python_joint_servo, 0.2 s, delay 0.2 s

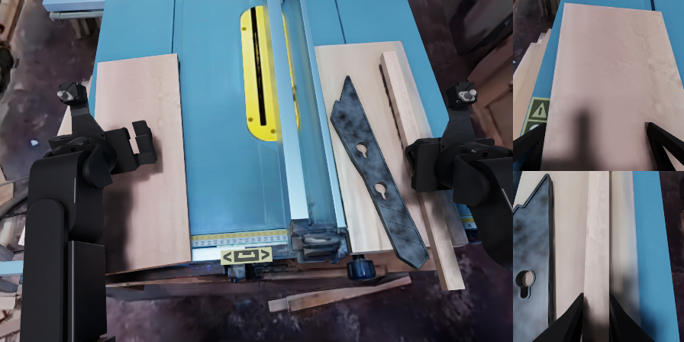R joints -38 28 62 -90 -48 -44 48, 524 -149 52, 62 7 -78, 11 -99 0, 23. L joints 21 -13 7 72 15 -1 -50, 559 343 25, 71 4 -71, 16 -98 10, 100. Camera 291 102 513, 39 1 -92, 1 -100 -1
right.servo_j([-0.666, 0.486, 1.075, -1.564, -0.834, -0.774, 0.844])
right.gripper.move(0.023)
left.servo_j([0.374, -0.221, 0.125, 1.251, 0.257, -0.024, -0.871])
left.gripper.move(0.100)

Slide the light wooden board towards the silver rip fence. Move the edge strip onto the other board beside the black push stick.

right.servo_j([-0.653, 0.487, 1.071, -1.553, -0.837, -0.767, 0.840])
right.gripper.move(0.042)
left.servo_j([0.293, -0.196, 0.115, 1.371, 0.255, -0.015, -0.957])
left.gripper.move(0.099)
